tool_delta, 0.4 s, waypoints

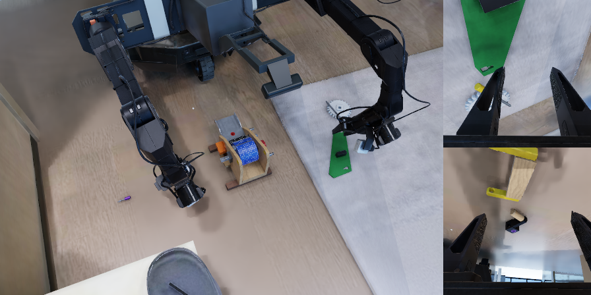R -156 1038 505, -19 92 33, -80 5 -59, 92. L 425 1047 688, -36 92 18, -93 -35 -8, 45. Camera 1129, 0 86 52, 100 0 0

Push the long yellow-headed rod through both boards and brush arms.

R523463526470495538501 L462445507520477453501
